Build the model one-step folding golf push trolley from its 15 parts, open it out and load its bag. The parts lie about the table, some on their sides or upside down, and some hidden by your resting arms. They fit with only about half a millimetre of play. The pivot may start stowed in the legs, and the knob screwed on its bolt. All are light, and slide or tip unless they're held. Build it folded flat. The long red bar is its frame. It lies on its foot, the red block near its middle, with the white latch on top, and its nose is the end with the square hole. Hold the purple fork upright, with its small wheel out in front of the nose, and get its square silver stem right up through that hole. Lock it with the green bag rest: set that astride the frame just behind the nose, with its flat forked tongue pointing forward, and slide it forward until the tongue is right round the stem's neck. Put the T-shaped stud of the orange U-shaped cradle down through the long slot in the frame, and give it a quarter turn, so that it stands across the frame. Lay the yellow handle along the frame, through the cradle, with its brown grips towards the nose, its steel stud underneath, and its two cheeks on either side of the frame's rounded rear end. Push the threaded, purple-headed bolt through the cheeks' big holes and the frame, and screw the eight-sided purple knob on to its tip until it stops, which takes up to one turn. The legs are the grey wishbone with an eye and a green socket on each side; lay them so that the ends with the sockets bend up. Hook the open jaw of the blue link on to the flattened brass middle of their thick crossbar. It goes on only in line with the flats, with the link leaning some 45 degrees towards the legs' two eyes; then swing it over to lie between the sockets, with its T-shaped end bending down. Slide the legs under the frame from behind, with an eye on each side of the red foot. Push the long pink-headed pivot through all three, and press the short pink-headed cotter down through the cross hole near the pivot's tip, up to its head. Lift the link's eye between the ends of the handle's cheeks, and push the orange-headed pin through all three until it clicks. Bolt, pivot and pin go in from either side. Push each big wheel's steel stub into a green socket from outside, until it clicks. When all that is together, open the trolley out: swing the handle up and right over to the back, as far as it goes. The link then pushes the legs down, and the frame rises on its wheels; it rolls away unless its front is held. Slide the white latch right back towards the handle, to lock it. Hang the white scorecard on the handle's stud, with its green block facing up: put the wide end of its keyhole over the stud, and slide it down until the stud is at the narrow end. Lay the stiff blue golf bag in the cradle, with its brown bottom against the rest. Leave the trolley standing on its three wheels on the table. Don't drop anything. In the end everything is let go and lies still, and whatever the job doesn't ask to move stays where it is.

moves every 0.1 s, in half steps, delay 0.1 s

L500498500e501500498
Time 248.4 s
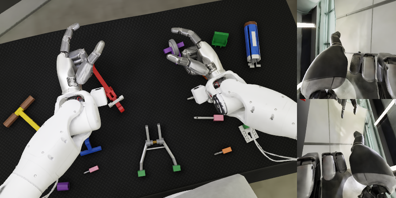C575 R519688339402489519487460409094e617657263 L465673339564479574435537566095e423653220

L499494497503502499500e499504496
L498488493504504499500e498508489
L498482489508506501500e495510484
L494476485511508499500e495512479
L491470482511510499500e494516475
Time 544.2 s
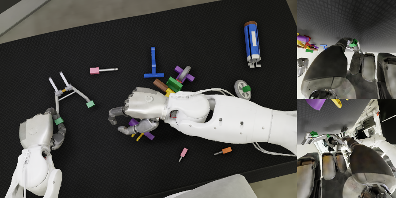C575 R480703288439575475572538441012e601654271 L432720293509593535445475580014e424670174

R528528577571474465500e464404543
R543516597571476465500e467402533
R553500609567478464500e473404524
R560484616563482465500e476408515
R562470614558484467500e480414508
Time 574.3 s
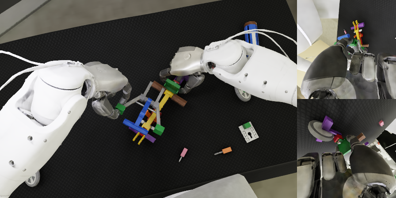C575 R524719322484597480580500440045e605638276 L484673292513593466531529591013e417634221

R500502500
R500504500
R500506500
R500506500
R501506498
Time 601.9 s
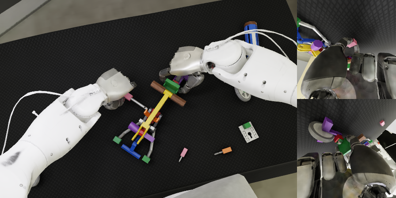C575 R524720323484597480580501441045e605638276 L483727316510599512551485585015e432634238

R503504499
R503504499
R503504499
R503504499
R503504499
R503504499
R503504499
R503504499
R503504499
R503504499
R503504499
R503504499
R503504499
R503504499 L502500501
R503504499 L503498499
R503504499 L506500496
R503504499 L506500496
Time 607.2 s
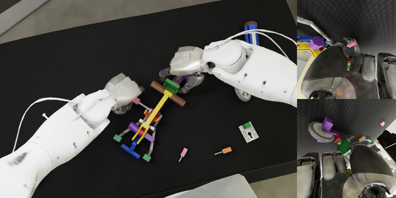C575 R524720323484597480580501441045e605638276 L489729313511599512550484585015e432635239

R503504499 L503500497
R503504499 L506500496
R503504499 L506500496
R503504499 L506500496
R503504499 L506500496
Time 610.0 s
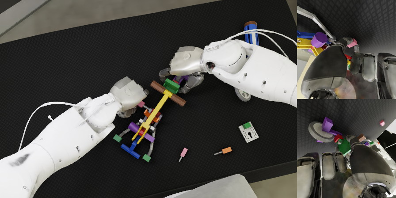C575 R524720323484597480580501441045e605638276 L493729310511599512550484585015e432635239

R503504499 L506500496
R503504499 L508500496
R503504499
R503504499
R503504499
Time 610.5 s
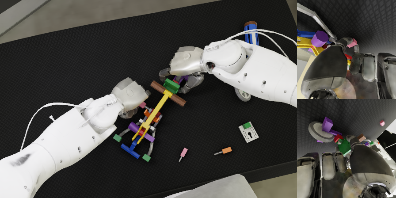C575 R524720323484597480580501441045e605638276 L494729310511599512550484585015e433635239

R503504499
R503504499
R503504499
R503504499
R503504499
R503504499
R503504499
R503504499
R503504499
R503504499
R503504499
R503504499 L503500497
R503504499 L506500496
R503504499 L506500496
R503504499 L506500496
R503504499 L506500496
R503504499 L503500497
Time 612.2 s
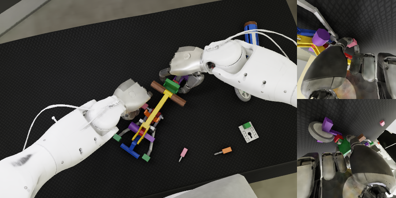C575 R524720323484597480580501441045e605638276 L496729308511599512550484585015e433635239

R503504499 L503500497
R503504499 L503500497
R503504499 L503500497
R503504499 L505500498
R503504499 L503500497
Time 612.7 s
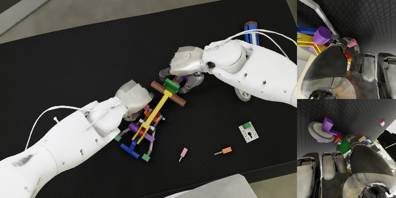C575 R524720323484597480580501440045e605638276 L497729308511599512550484585015e433635239

R503504499 L504500495
R503504499 L506500496
R503504499 L506500496
R503504499 L504500495
R503504497
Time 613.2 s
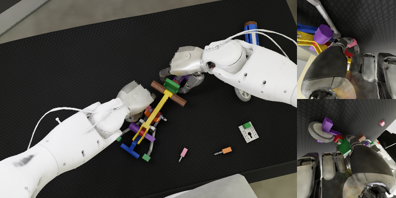C575 R524720323484597480580501441045e605638276 L498729307511599512550484585015e433635239

R503504499
R503504499
R503504499
R503504499
R503504499
R503504499
R503504499
R503504499
R503504499
R503504499
R503504499
R503504499
R503504499501500498517
R503504499501500498517
R503504499498500499514
hold
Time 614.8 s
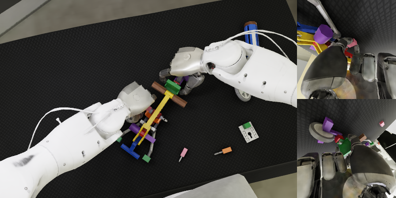C575 R524720322484597479580500441056e605638276 L499729306511599512550484585015e433635239

hold
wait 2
R501488503
R502476505
R502478505
R503480503
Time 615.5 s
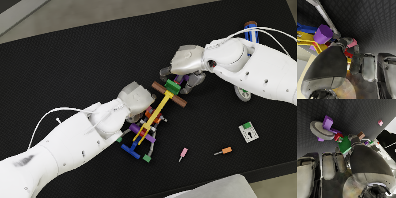C575 R524717323484597479580500441056e606636276 L499729306511599512550484585015e433635239

R505474504
R504478506
R504478506
R503474503
R503478503
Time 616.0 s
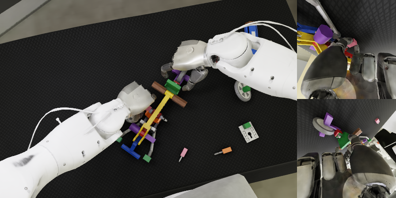C575 R525711324484596479580500441056e608634276 L499729306511599512550484585015e433635239

R503490503
hold
hold
hold
R505448510e511476498
R512352521e530434491
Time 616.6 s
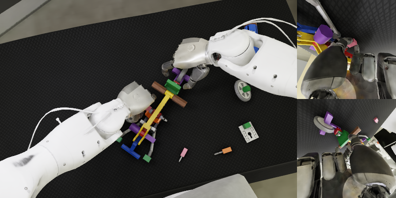C575 R526705325484596478580500441056e609631276 L499729306511599512550484585015e433635239

R515334518e534430486
R507416509e518466491
R501484503
hold
hold
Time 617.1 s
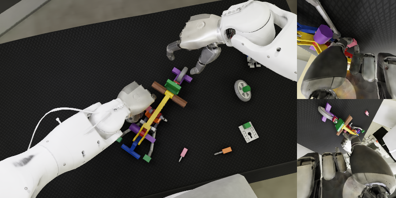C575 R528684327484596479580500440056e615624274 L499729306511599512550484585015e433635239

hold
R501516490e505508498
R505556461497498503500e518530491
R510600427492496506500e532554481
R514626393489494509500e542570470
R515628364487496513500e550574458
R519614348486498516500e554570447
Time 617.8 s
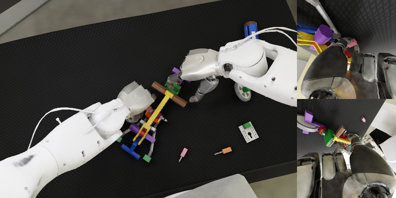C575 R529710304478593471583502444056e622635268 L499729306511599512550484585015e433635239

R519590348486500516500e552558442
R515562364487502514500e544544445
R512536392490502511500e535528455
R508518435496502507500e521514471
R503506478e508504490
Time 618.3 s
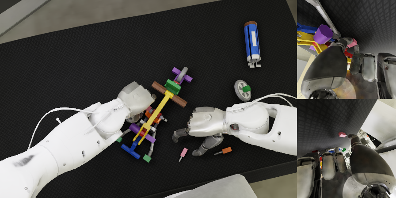C575 R533725272467587462582506443056e632646257 L499729306511599512550484585015e433635239

hold
hold
hold
hold
R495510496500500500466
R493520491500500500466
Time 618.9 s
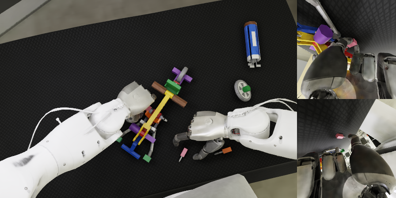C575 R532726272467586462582507443036e633647256 L499729306511599512550484585015e433635239

R493522491500500500490
R492518493
R493516491
R494516492
R494516494
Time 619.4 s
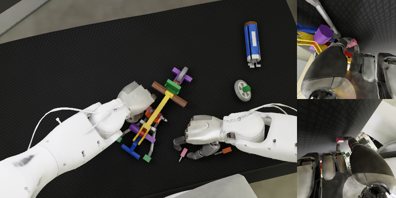C575 R531730269466586462581507442022e631649257 L499729306511599512550484585015e433635239

R495510496
R499504497
hold
R500502500500500500477
R500502500500500500477
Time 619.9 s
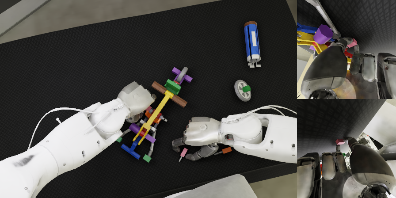C575 R530732269466586462581507442009e630650257 L499729306511599512550484585015e433635239

R500500500500500500494
R500500500500500500494
R500500500500500500494
R500488500
R500476500
R501476503
R502476501
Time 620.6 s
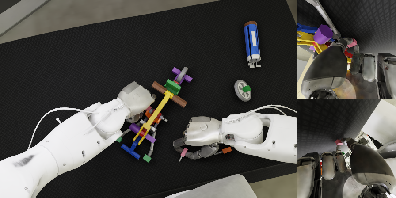C575 R530728269467586462582507443009e631649256 L499729306511599512550484585015e433635239

R500472500
R499476502
R499488502
R499496502
hold
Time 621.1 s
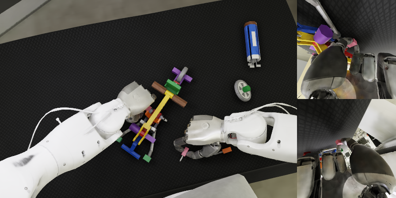C575 R530724269467586463582507443009e633647256 L499729306511599512550484585015e433635239

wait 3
R499498502e500500500
R496492505497504501494e499498502
R490484511494508504494e499496502
R485476518495512509494e499496502
R481468525492516510494e501494503
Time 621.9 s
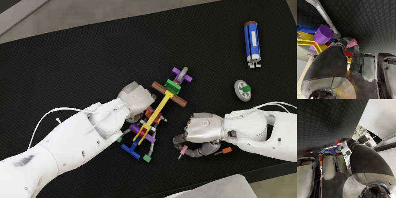C575 R528721271461584462578508438009e633646256 L499729306511599512550484585015e433635239

R479460529490520511494e501492503
R478454535489524513494e501490503
R476452540487526514494e501490504
R476446545485528514494e501488504
R479442550482532515494e501486503
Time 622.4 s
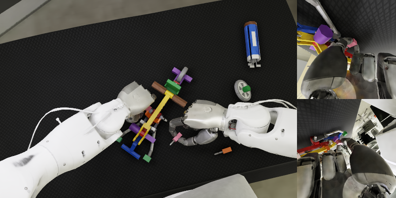C575 R522708281443573463560507420009e633643257 L499729306511599512550484585015e433635239

R481440555481534517494e501486503
R485440556480534516494e501486503
R489440557475534517494e503484503
R493440557473536516494e503484503
R498444556473536516494e504482501
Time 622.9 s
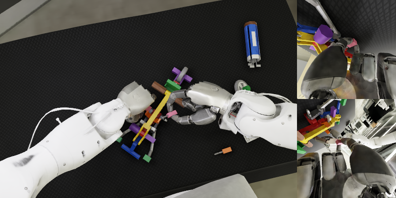C575 R518692296421555472530494405009e634640258 L499729306511599512550484585015e433635239

R502446556471536516494e503484503
R505450553468536514494e504484501
R508456549466534514494e502484501
R510460546466534514494e502484501
R512464540466532514494e502484501
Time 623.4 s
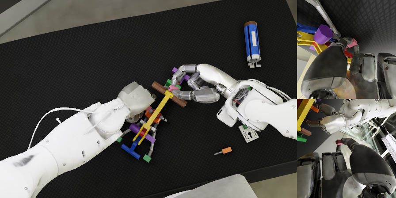C575 R520679310407536487499465406009e634635258 L499729306511599512550484585015e433635239

R512470532464528511494e502484501
R512476525463528510494e502484501
R512480519463526510494e503484499
R511482512465522509494e503486499
R510484508465520509494e503486499
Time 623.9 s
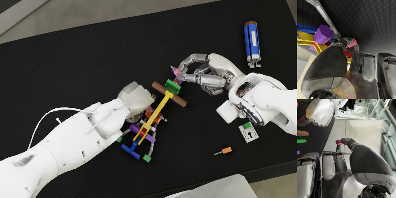C575 R523673317403524501483434427009e635631258 L499729306511599512550484585015e433635239

R509488503465518509494e503488499
R507490498468516506494e503490499
R504490495471514505494e503490499
R504492493475512506494e503490499
R503494492477508507494e503492499
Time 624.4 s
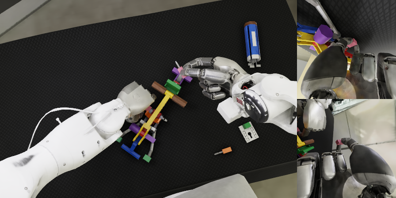C575 R525670316402519509479414453009e636628258 L499729306511599512550484585015e433635239

R503496492479506505494e501494498
R502494494484506503494e501494498
R499496496489504501494e500496500
R499498497e500498500
Re500500500
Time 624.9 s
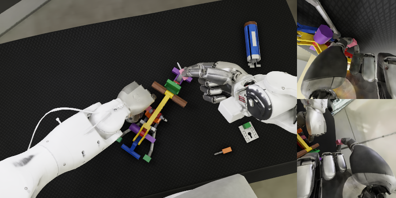C575 R525669314402517511480408466009e636627257 L499729306511599512550484585015e433635239

hold
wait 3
R501502498497502501494e500502500
R501506498493502502494e500502500
R500514500489504502494e497502503
R499522497482506504494e494502506
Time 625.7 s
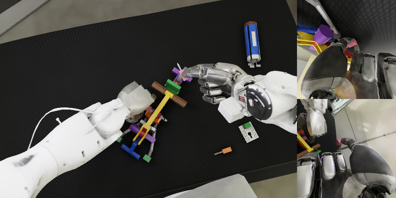C575 R525671314402517512480407470009e636627258 L499729306511599512550484585015e433635239

R499528497477508505494e494504506
R498532495473510505494e493506508
R498538493466512505494e490506509
R498542493464514507494e490506511
R497546490461516508494e488508511
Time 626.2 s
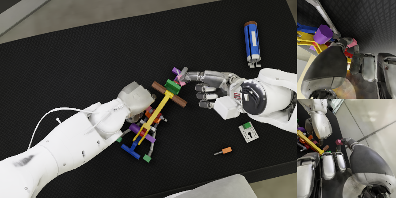C575 R525680313403516517484401500009e633628260 L499729306511599512550484585015e433635239

R498548489458518507494e488510511
R497548484455520508494e487510513
R496550482453520507494e485510512
R496550482451520506494e485510514
R495548479449522506494e483512513
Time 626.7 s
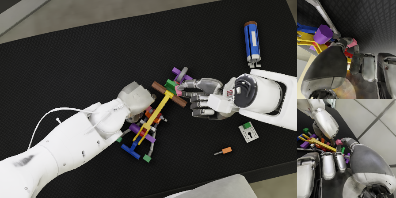C575 R524693309406519528495410544009e630631263 L499729306511599512550484585015e433635239

R495546479451522506494e483512513
R493546478451522506494e483512513
R493542478449524506494e483514513
R493540478450524504494e483514511
R490538480452524505494e482514511
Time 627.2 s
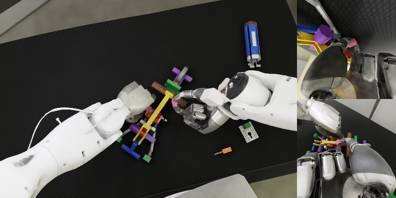C575 R522705303412529537514441580009e625634266 L499729306511599512550484585015e433635239

R490534480454522505494e484514509
R490530480456522504494e484514509
R489526482458522505494e485512507
R491524484461520503494e485512507
R490522486463520504494e485512506
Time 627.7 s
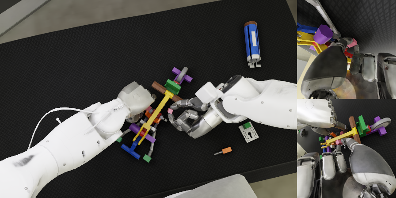C575 R519713298419542541535478591009e621638269 L499729306511599512550484585015e433635239

R489520488467518503494e487512506
R491516490472516503494e488510504
R492514493474514502494e490508505
R494512494478512503494e490508503
R494508494482510502494e493506502
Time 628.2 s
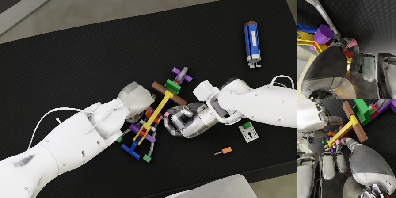C575 R517717296423550540548503588009e618640270 L499729306511599512550484585015e433635239

R495506496487506500494e496504501
R499504497494504500494e497504501
Re500502500
hold
hold
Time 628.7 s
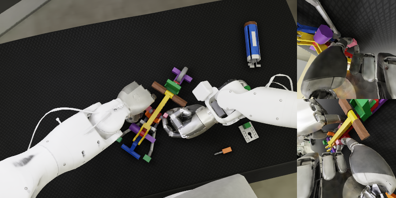C575 R517718295425552540551509585009e617641270 L499729306511599512550484585015e433635239

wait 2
R500502500
R500506500
R498506499
R498506499499502502494
R500508500
R500508500
R499506502501500503494
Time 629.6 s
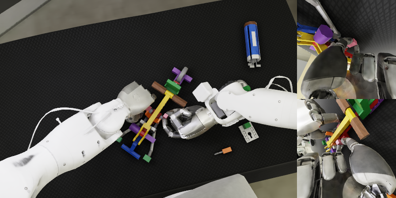C575 R517720295425552541552510585009e617642270 L499729306511599512550484585015e433635239

hold
hold
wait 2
R500502500
R500504500
R498506499
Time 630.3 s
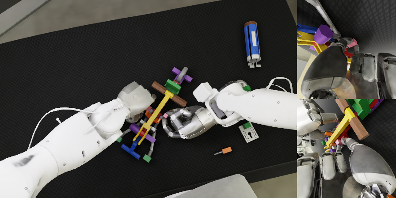C575 R517720296424550541552510585009e617643270 L499729306511599512550484585015e433635239

R498508499
R500506500
R500506500
R500508500
R501506498
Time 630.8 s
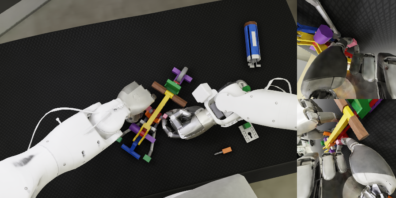C575 R516722296424550541552510585009e616644270 L499729306511599512550484585015e433635239

R501506498
R500508500
R500508500
hold
hold
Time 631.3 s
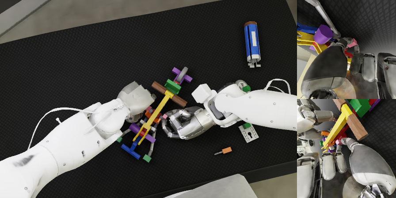C575 R516723296424550541552510585009e615644270 L499729307511599512550484585015e433635239

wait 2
R501504498
R501506498
hold
R500504500
R500506500
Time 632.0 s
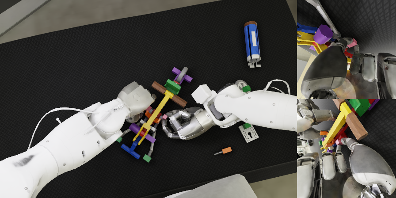C575 R516724296424550541552510585009e615645270 L499729306511599512550484585015e433635239

R500504500
R500504500
R500506500
R500506500
R500506500e504512493
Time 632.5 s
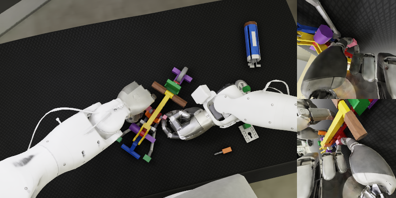C575 R516726296424550541552510585009e615646270 L499729306511599512550484585015e433635239

R500506500e504512493
R501504498
hold
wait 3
R502502501501500498514
R502502501501500498512
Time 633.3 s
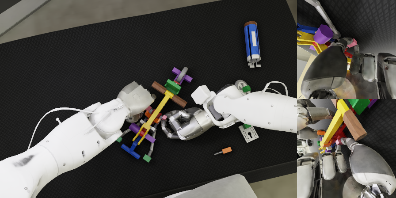C575 R516726296424550541552510585009e615647269 L499729307511599512550484585015e433635239

R501502498500500500507
hold
hold
hold
R510494497
R518488491
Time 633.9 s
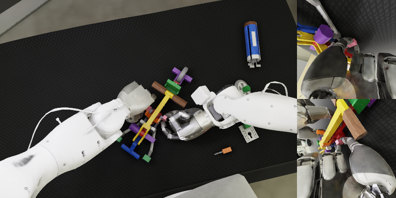C575 R517726295424550541552510585016e616647269 L499729307511599512550484585015e433635239

R522488491
R522486491
R523486489
R521488488
R513494494
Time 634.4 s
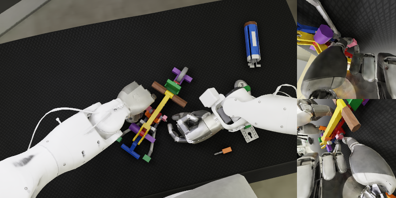C575 R522722292424550541552510585016e621644267 L499729307511599512550484585015e433635239

R504498499
hold
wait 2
L500500500501500498514
L500500500501500498512
L500500500500500500508
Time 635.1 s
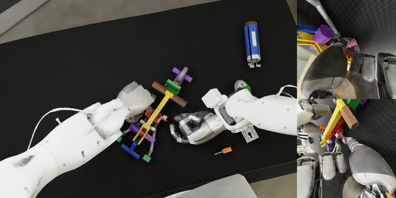C575 R523722292424550541552510585016e622644266 L499729306511599512550484585022e432635239

hold
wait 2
L500488500
L498476499
L496474499
L495474496
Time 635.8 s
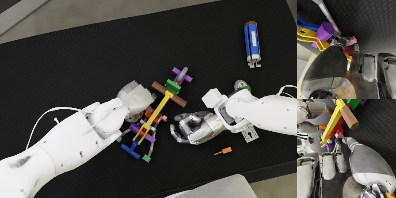C575 R523722292424550541552510585016e622644266 L499725306511599512550484585022e431633239

L495472496
L496472499
L498486499
hold
hold
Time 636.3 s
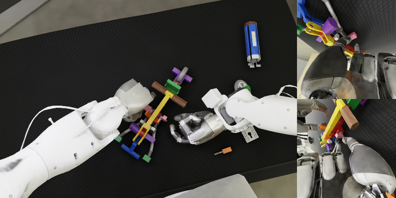C575 R523722292424550541552510585016e623644266 L498720306511599512550484585022e429630237

hold
R498500499502500501500e500502500
R499502497506498500500e503504497
R498504493513494500500e504508493
R498504489520490498500e508512490
R496504488523488500500e508514488
